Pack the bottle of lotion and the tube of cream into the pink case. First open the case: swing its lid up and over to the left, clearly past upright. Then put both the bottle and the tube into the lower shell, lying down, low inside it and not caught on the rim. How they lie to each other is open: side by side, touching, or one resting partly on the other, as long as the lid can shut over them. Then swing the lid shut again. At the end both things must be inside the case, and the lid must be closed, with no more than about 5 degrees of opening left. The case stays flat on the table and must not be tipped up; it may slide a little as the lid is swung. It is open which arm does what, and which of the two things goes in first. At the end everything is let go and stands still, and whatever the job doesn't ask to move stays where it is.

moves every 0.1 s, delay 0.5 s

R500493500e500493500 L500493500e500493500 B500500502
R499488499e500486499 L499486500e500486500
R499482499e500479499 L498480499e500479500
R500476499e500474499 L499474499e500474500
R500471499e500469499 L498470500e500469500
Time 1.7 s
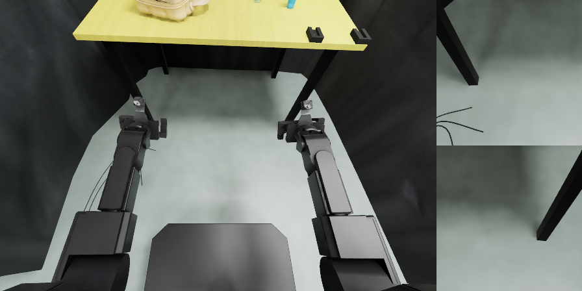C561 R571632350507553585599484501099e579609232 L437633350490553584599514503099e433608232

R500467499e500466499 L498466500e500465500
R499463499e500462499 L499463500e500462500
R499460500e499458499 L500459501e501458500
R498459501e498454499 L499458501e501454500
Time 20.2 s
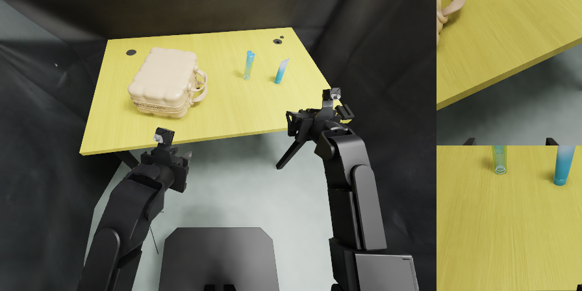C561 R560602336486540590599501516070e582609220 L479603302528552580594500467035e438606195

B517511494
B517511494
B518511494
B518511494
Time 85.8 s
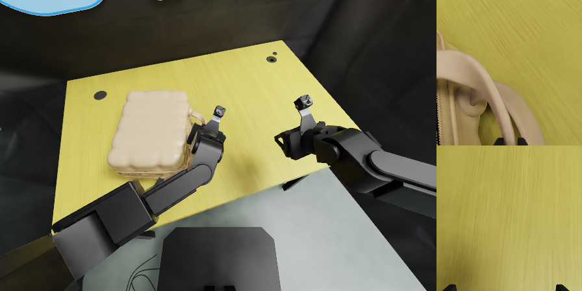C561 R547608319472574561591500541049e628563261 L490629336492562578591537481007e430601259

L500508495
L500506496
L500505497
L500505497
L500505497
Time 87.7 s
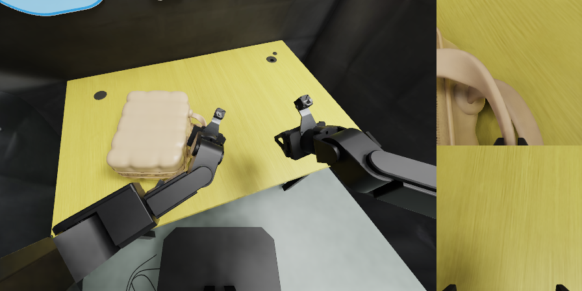C561 R547608319472574561591500541049e628563261 L490631334491563577591536481016e431601258

L501497504
L501495501
L501491499
L501483495
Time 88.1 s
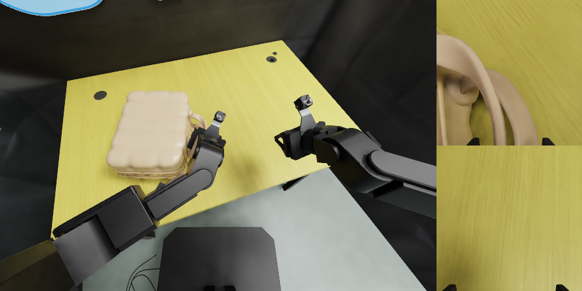C561 R547608319472574561591500541049e628563261 L490632334491564576591536480032e431602257

L501476491
L501466486504502494500
L500461482504504490500
L494456474505506483500
L490454468506507478500
L487453470506506479500
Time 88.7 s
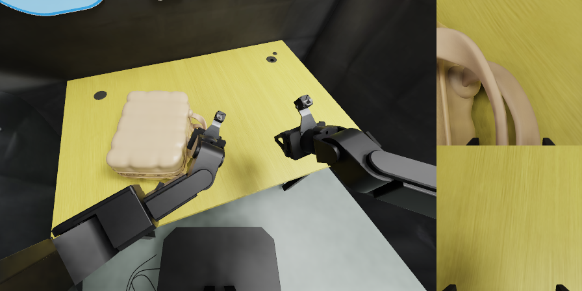C561 R547608319472574561591500541049e628563261 L490630331490566575591537480032e429601256

L489455474506505479500
L492464483506503485500e480497475
L492476488504502491500
L496486495502501495500
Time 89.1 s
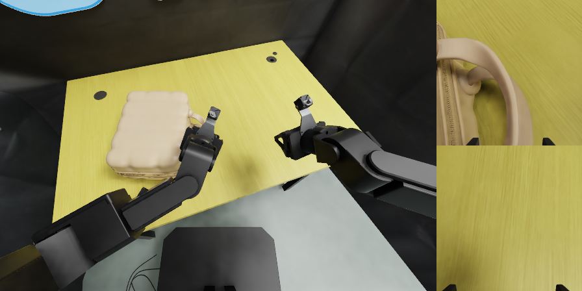C561 R547608319472574561591500541049e628563261 L489616322509563577594519474032e420600251

L496490498
L497493500
L498493500
L498493500
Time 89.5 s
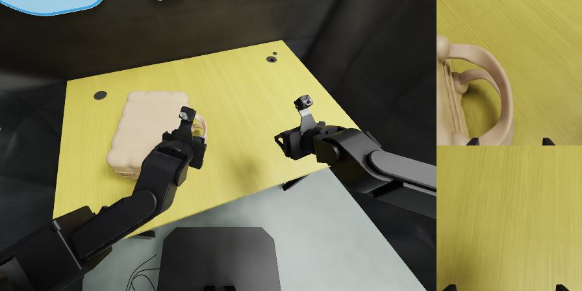C561 R547608319472574561591500541049e628563261 L486605315526556579595500468032e411598243

L498493500
L498496500
L498499499
hold
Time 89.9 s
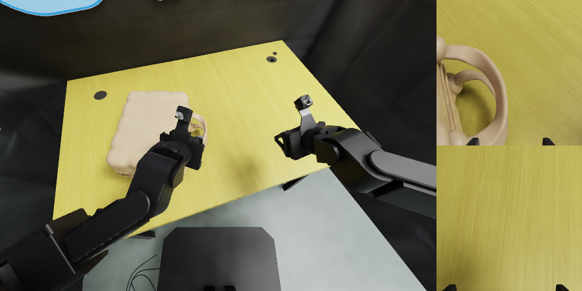C561 R547608319472574561591500541049e628563261 L486604314527556579595500468032e410597241

hold
hold
hold
hold
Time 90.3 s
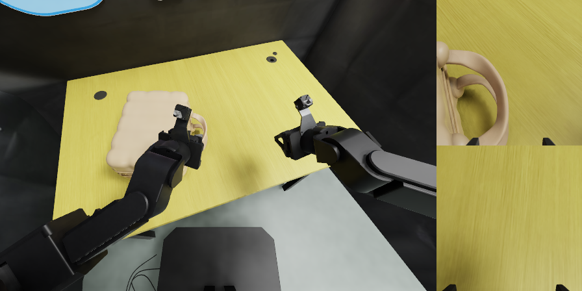C561 R547608319472574561591500541049e628563261 L485603314527555579595499468032e410597241

hold
hold
hold
hold
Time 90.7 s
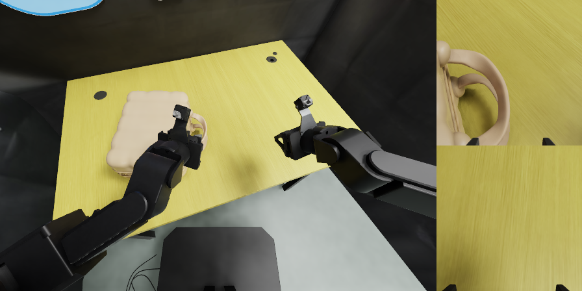C561 R547608319472574561591500541049e628563261 L485603314527554579595500468032e409597241

hold
hold
hold
hold
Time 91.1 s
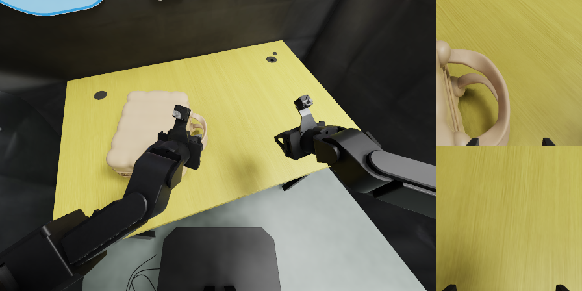C561 R547608319472574561591500541049e628563261 L485603314527554579595500468032e409597241

hold
hold
hold
hold
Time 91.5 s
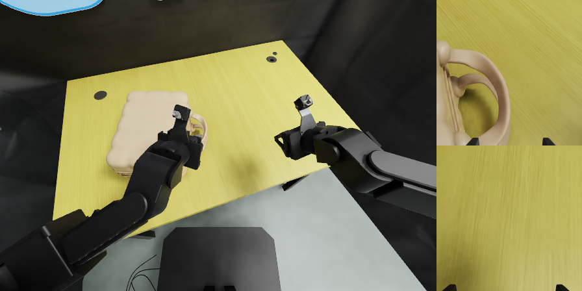C561 R547608319472574561591500541049e628563261 L485603314527554579595500468032e409597241

done
